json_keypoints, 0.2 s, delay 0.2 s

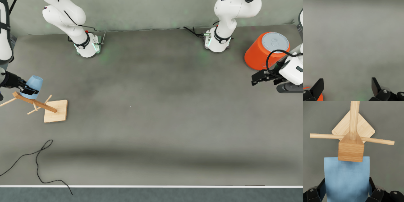R 469 -653 301, -11 10 -99, -65 -76 0, 74. L 542 489 440, -5 -2 -100, 0 -100 2, 89. Camera 820 42 1047, -33 -4 -94, 1 100 -5
{"right": {"points": [481.7, -664.6, 419.7, 499.2, -617.1, 301.1, 438.2, -689.2, 300.8]}, "left": {"points": [547.9, 491.8, 559.4, 541.5, 434.6, 440.8, 541.8, 543.9, 438.5]}}

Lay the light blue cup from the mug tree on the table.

{"right": {"points": [430.6, -622.5, 453.1, 435.2, -590.2, 334.5, 399.7, -631.5, 334.3]}}
